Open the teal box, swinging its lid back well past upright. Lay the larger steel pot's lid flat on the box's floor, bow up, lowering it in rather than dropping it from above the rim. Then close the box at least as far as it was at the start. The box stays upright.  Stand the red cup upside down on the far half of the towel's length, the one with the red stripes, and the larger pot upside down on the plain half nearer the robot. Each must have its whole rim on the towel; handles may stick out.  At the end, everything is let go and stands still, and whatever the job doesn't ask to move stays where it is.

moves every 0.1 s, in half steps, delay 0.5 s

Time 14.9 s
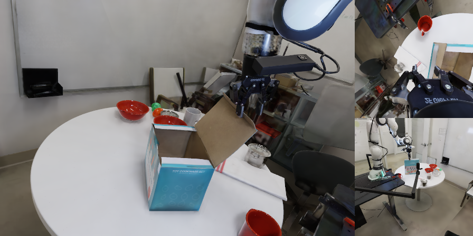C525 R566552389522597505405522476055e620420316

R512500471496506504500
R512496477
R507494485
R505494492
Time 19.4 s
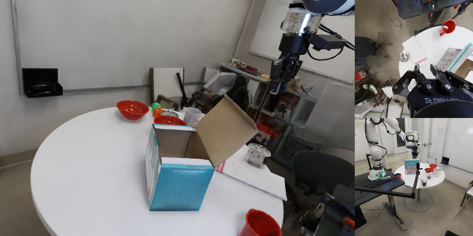C525 R592538412511599502421511439038e628418314

R532546549498478502500
R532552551498474504500
R536562555498470504500
R529550546498478504500
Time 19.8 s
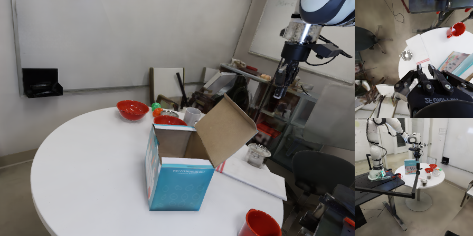C525 R599543420510600502430508429029e627420321

R527558544498478504500
R525564544498474504500
R527572546500470504500
R519558538500478502500
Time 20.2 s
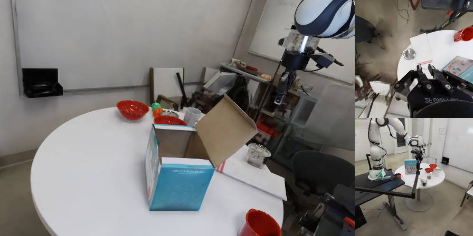C525 R604550427508600501439506421029e626423328

R515566533500478504500
R510572533500474504500
R512582533500470506500
R508566529500478504500
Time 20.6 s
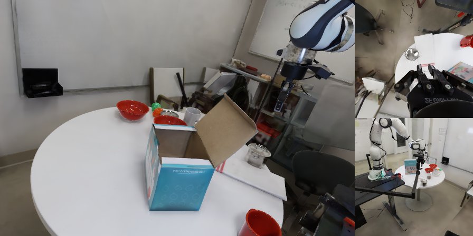C525 R610559433506600501450504414029e625427336

R506572525500478504500
R502576524500474504500
R500582522500472506500
R500568520500478504500
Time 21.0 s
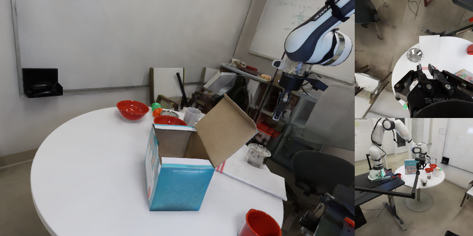C525 R613568437505600500459503409029e625432343

R499564518500480504500
R495554516502482504500
R491546511502484504500
R493540510502486504500
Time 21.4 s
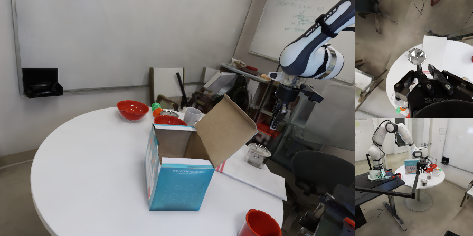C525 R616580440503600500473501404029e626438352

R493532510502488502500
R493526510502490502500
R493522508502490502500
R493520508502492502500
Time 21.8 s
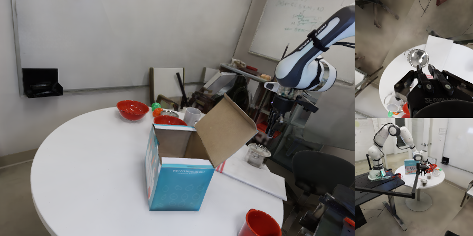C525 R617590441502600499483500401029e627445358

R496520506502492502500
R496520506502492502500
R496514506502494500500
R496508506
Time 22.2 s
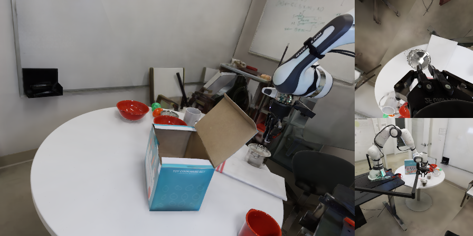C525 R617596442501600499489499401029e627448361

R494502506
R494500504
R494500504
R496500502
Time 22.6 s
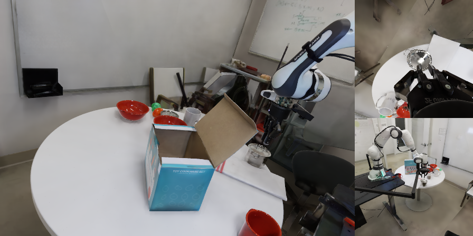C525 R617598442500600499492499400029e628450362

hold
hold
hold
hold
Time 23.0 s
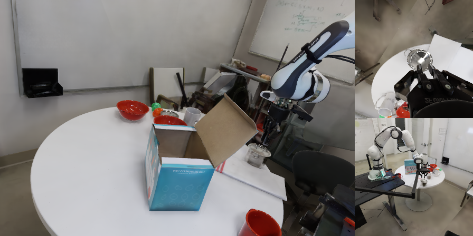C525 R617599442500600499493499400029e628451363

R504514502
R506526506
R505530508
R505532510
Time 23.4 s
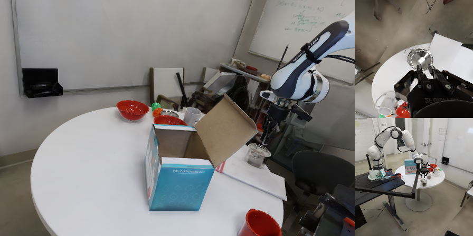C525 R616599443500600500494500400029e628451363

R507528511
R507524511500500500500
R509516511
R509514509
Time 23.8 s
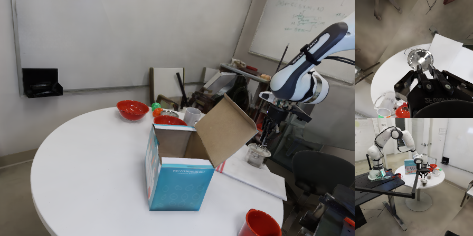C525 R616601443500600500494500400029e628452363

R507514509
R506516506
R506516504
R506512504
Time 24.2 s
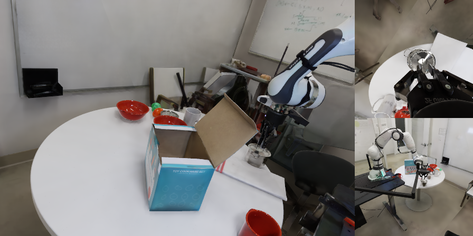C525 R616605443500600500494500400029e628455365

R506508504
R506504504
R506500504
R506500504
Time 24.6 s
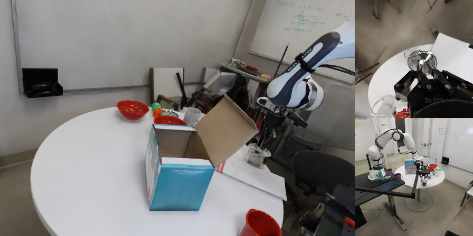C525 R617607444500600500494500400029e628457366

R506500504
R504500502
hold
hold
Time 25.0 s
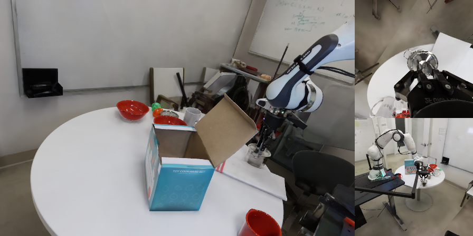C525 R617608444500600500494500400029e628458367

hold
hold
R500500500498500500470
R500500500498500500470
R500500498498500500474
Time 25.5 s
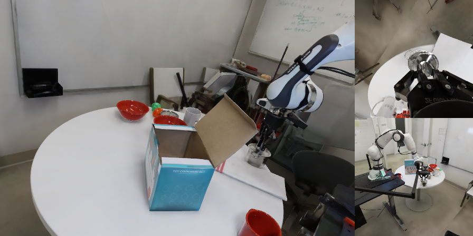C525 R617608444500600500494500400029e628458367

R500500498498500500483
R500498496498500500493
hold
hold
hold
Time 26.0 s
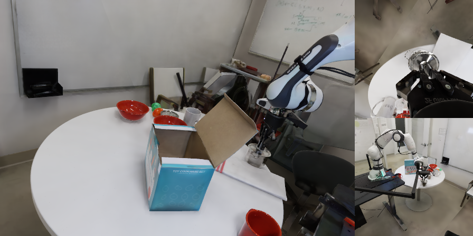C525 R617608445500600500494500400017e628458367

hold
hold
hold
hold
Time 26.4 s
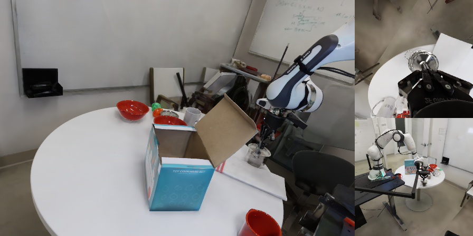C525 R617609445500600500494500400002e628458367

hold
hold
hold
hold
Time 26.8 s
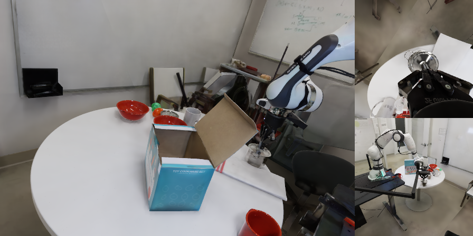C525 R617609444500600499494499400002e628458367

R500468500
R500438500
R496394498500510500497
R494360494500520500497
R487338481500530500497
R478332468500536500497
R465336455500538500497
R454342448500540502497
R442352441500542502498
R436358439502542502498
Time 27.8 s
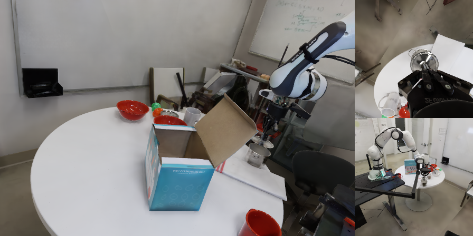C525 R617596447500600499491499400002e628451363

R425370434502544502497
R417376429502544502498
R407390425500544502498
R402398422500542502497
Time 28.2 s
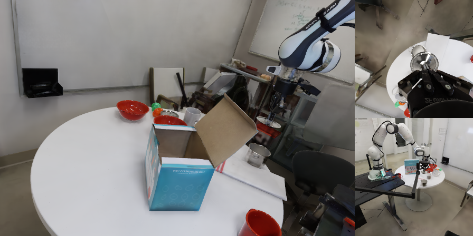C525 R614575446501600499478499402002e628439353

R405420427500538502497
R413438433502534502498
R421452438502532502497
R445470454502526502497
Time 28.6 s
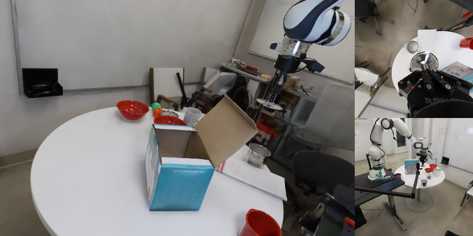C525 R602552439501600500459500409002e626428338

R445476454502524502498
R440478451500526502498
R426478446500528502498
R439482455500522502498
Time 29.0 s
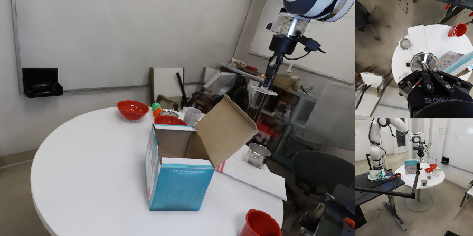C525 R587540430501600499445500416002e624423329

R435486453502522500498
R433488453502524500498
R424490446502526500498
R441492455502522500498
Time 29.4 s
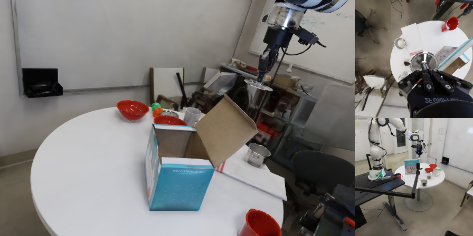C525 R578536424500600499437500422002e623422325

R441498455502522500498
R439504455502524500498
R428508450502526500498
R443508460502520500498
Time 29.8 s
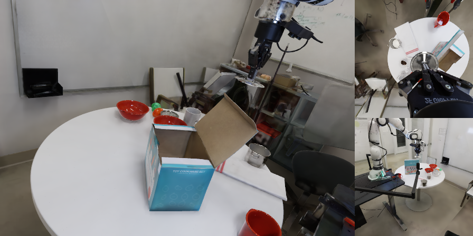C525 R568534419500600499431499428002e622421323

R439518461502522500498
R435528463502524500498
R425536460502526500498
R436534471504522500498
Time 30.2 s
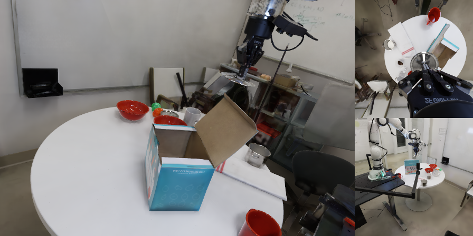C525 R558533413500600499424499435002e620421322

R432540477504522502498
R429548479504524502498
R422556476504526502498
R433546485506520502498
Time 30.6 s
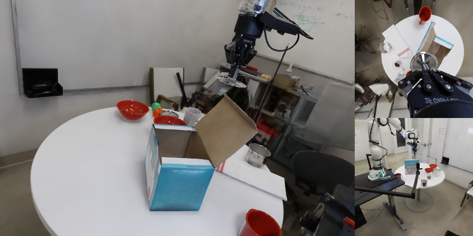C525 R549535406500600498419499441002e618421321

R433554487506522502498
R435562489504524502498
R431574485504526504498
R440562491504522504498
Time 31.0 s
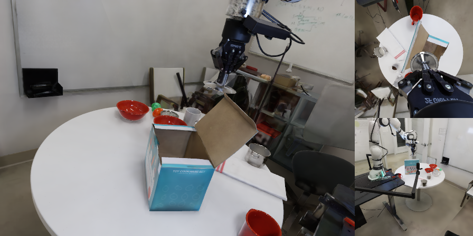C525 R541540400501600498414500449002e615423322

R444570492504522502498
R448576494504524502498
R450582496506524502498
R456572499506520502498
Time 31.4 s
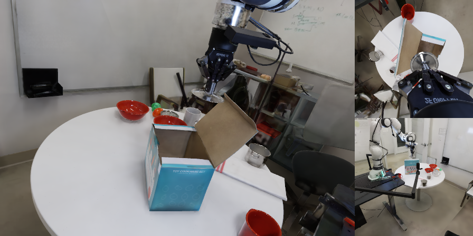C525 R534547396501600498410501456002e610425325

R466568503504520502498
R471560508504518502498
R477552510506518504498
R479548510506516502498
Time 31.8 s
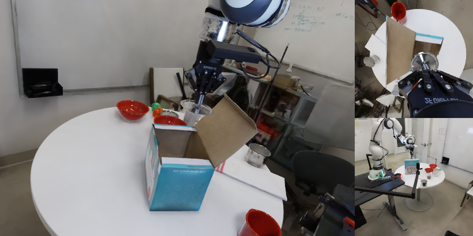C525 R528556393501600498406501465002e605429329

R479542508506514502498
R479536506506512502498
R479530508506512502498
R481528509506512502498
